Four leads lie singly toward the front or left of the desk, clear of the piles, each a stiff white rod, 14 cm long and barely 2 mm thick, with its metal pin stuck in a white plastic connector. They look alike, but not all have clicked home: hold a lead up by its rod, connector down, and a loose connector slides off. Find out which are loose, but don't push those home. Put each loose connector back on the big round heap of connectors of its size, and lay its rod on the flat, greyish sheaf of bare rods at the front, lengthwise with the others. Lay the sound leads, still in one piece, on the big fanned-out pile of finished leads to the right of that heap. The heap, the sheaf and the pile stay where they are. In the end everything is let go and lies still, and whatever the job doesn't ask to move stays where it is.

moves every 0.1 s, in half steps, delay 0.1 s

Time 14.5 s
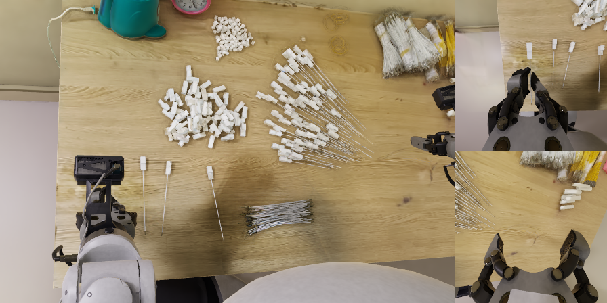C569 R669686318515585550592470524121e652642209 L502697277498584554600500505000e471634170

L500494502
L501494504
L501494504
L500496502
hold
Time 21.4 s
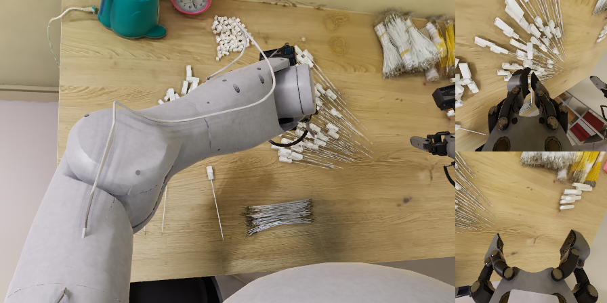C569 R669686318515585550592470524121e652642209 L597703325552583519584446506000e503616272

L520498531520492501500e529488501
L516496522516496499500e520490501
L508498513508498501500e514494500
L505498505e508498499
hold
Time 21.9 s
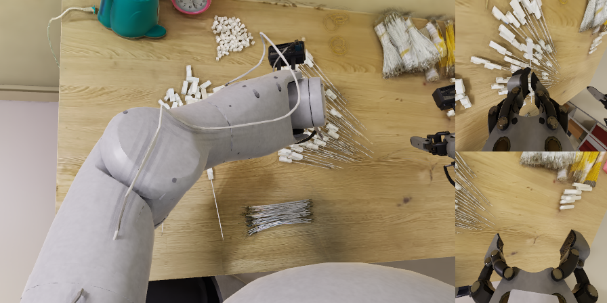C569 R669686318515585550592470524121e652642209 L600703331550580533584446504000e509613272

hold
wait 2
L502512500
L500524500
L499522496500500502520
L499510496500500500520
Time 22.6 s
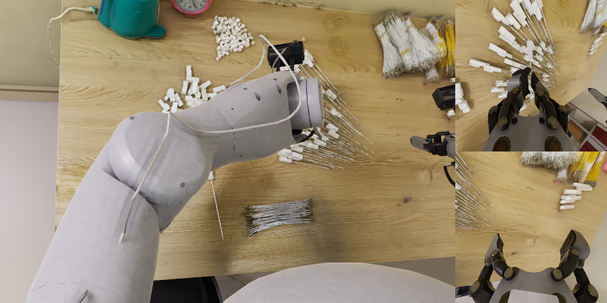C569 R669686318515585550592470524121e652642209 L600705332550580533584446503002e511614271

L502502498500500500515
hold
hold
hold
hold
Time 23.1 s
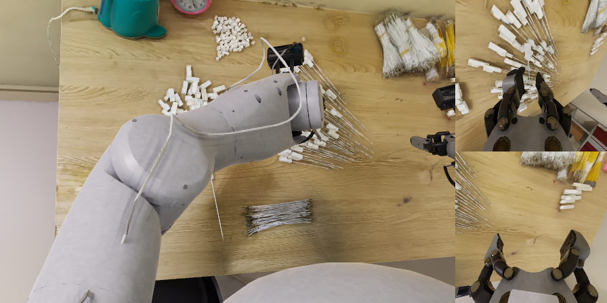C569 R669686318515585550592470524121e652642209 L601705332550580534584446503019e511614271

L500452498
L500404500
L505420507
L505470505
hold
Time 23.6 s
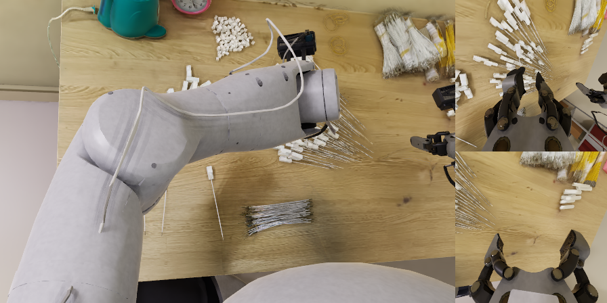C569 R669686318515585550592470524121e652642209 L601693332550580534584446503019e505609276

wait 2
L497500494498502500500e494494503
L489500482501508504500e486484511
L472504464502516510500e475468519
L448516444499520516500e464452524
L411532428494520523500e456436528
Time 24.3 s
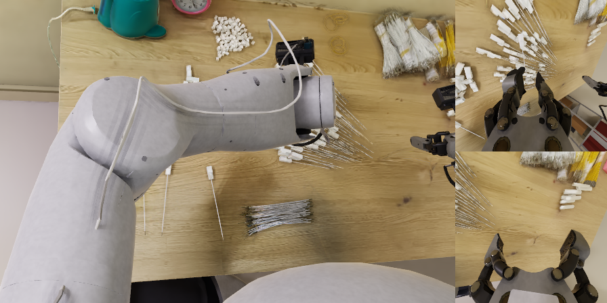C569 R669686318515585550592470524121e652642209 L597695325548583529587450498019e501605278

L366548415489518530500e450426527
L322554411486512537500e445418522
L290550408480504540500e444414516
L275538406478496540500e446416507
L278522412478488538500e451422500
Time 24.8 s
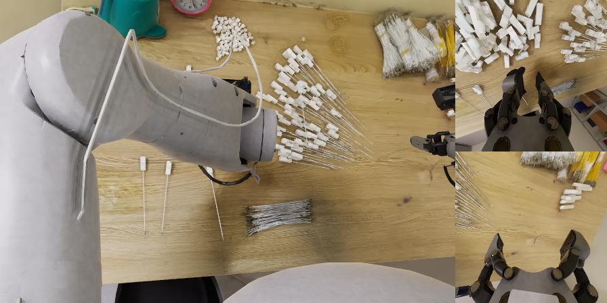C569 R669686318515585550592470524121e652642209 L556707301524596512597476495019e489587283

L305506418479486534500e459432497
L351494434486488525500e469448495
L410492459492492514500e481466495
L465494486497496507500e491486497
L494498499
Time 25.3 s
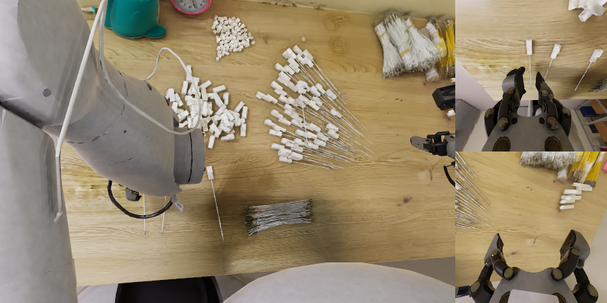C569 R669686318515585550592470524121e652642209 L518708284501600500600499506019e480573282

hold
hold
hold
L502504500
L502510500
L502512502
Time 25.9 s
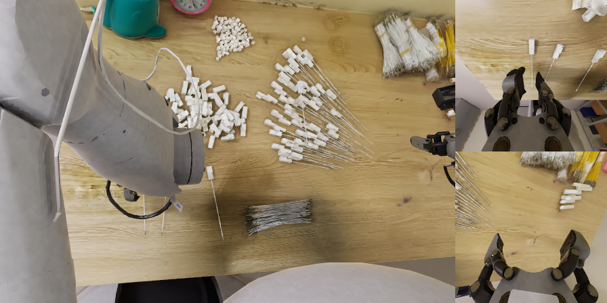C569 R669686318515585550592470524121e652642209 L518708284501600500600499507019e480574282

L502514502
L502514502
L502514502
L500512502
L500510500
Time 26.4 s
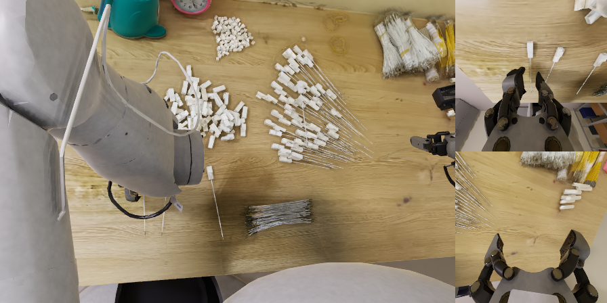C569 R669686318515585550592470524121e652642209 L518711284501600500600499507019e481576283

L500510500
L500512500
L498510500
L498510500
L498510502
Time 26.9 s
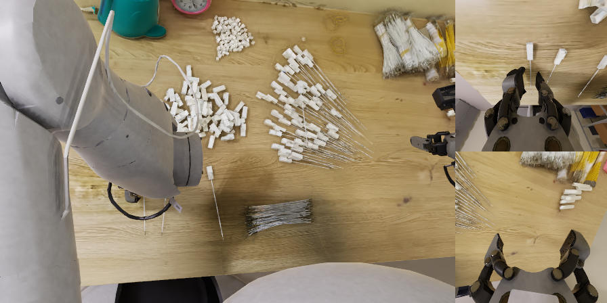C569 R669686318515585550592470524121e652642209 L518713284501600500600499507019e482578283

L500510502
L500510500
L500510500
L500500500
hold
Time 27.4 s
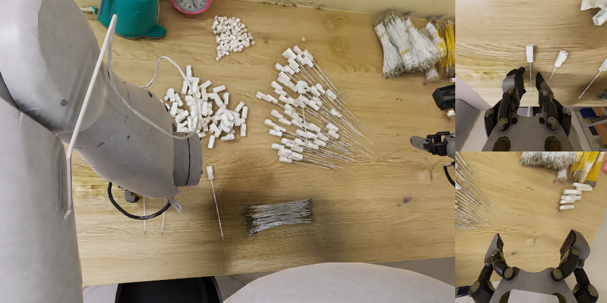C569 R669686318515585550592470524121e652642209 L518715284501600500600499507020e482579283

L500500500
L500498500
L498496500
hold
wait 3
L498502500500500500490
